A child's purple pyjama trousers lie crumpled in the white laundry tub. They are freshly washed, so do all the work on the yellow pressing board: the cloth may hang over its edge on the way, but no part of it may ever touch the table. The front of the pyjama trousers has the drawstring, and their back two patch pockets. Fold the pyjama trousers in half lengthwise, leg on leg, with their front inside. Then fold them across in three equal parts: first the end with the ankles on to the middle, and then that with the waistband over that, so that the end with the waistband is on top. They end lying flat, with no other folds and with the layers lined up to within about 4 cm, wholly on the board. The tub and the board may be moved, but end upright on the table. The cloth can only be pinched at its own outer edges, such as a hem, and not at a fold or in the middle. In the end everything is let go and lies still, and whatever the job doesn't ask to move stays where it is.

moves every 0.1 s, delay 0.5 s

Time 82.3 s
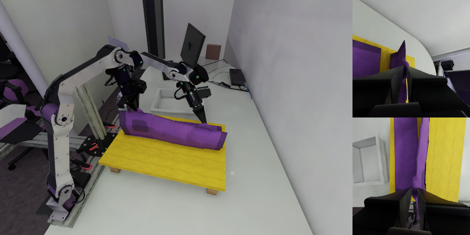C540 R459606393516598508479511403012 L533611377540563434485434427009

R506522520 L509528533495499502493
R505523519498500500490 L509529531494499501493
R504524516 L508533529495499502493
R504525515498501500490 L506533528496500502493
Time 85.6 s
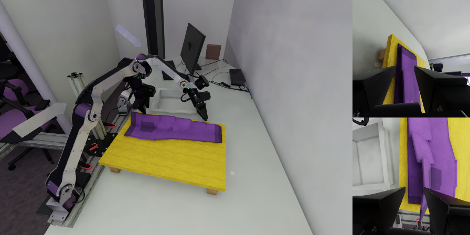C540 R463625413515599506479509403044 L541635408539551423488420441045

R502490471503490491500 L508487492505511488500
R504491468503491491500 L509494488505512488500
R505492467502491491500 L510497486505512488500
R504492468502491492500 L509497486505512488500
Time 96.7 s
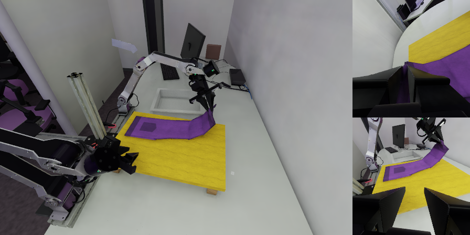C540 R463618343544554572586500448044 L536608393527548416428568516013

L447510512497500486490
L454515511498500491490
L458518509499500493490
L462523509500499497490
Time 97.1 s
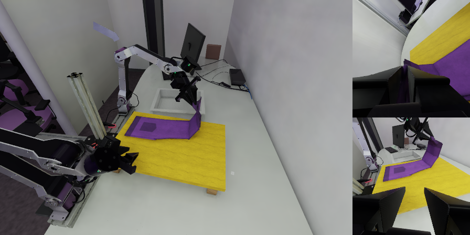C540 R463618343544554572586500448044 L517603397537535414447584511013

L464527508
L468528507501500505490
L472528507501500508490
L479526505502500513490
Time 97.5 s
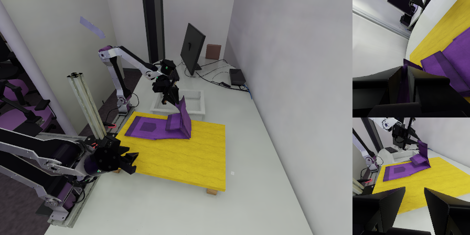C540 R463618343544554572586500448044 L499608401542526413460591509013

L483527504504500517490
L487524503504500517490
L489521502503499517490
L493515501502499512490
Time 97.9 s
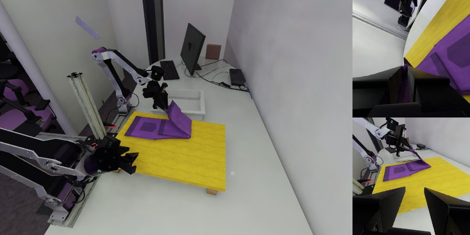C540 R463618343544554572586500448044 L488617403541528413458590509013

L496510501502500508490
L498505500501500504490
hold
hold
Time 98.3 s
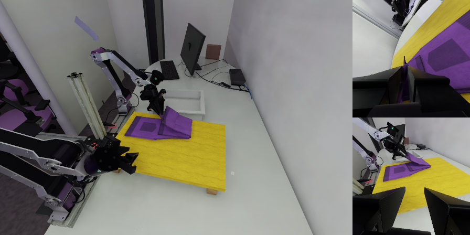C540 R463618343544554572586500448044 L482627405534541415438578513013

hold
hold
hold
L500500500500500500534
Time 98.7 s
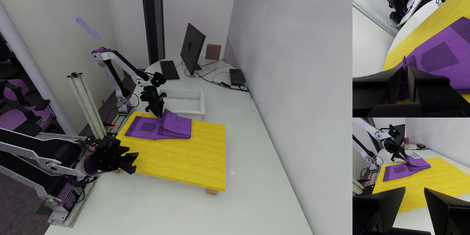C540 R463618343544554572586500448044 L481629405531544416433573514013

L500500500500500500534
L500500500500500500527
L500500500500500500507
hold
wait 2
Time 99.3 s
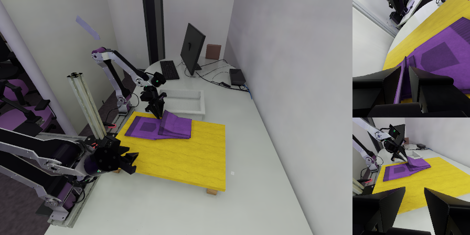C540 R463618343544554572586500448044 L481629405531544416433573514039

hold
hold
L495495503
L491490505
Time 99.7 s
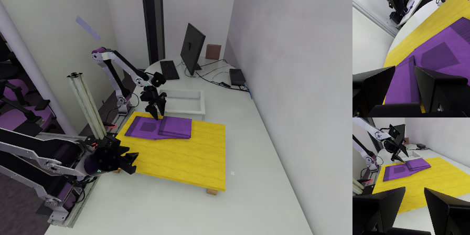C540 R463618343544554572586500448044 L481629405531544416433573514046

L483483508500500502500
L477479510500500505500
L476483508501500509500
L478490506501500513500
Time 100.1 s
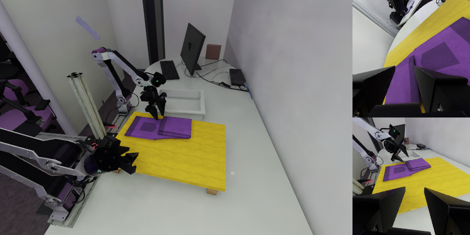C540 R463618343544554572586500448044 L480629405530545416433572515046

L480497504501500517500
L481501504502500519500
L481502503502500519500
L481503503502500519500
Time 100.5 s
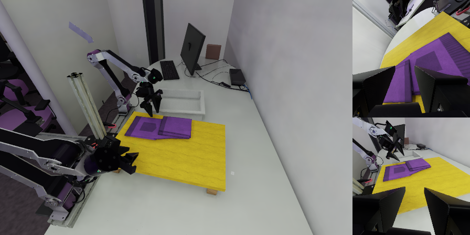C540 R463618343544554572586500448044 L472624408525549416426566516046

L481503503502501519500
L481503503502500520500
L480507503502500521500
L478510503502500520500
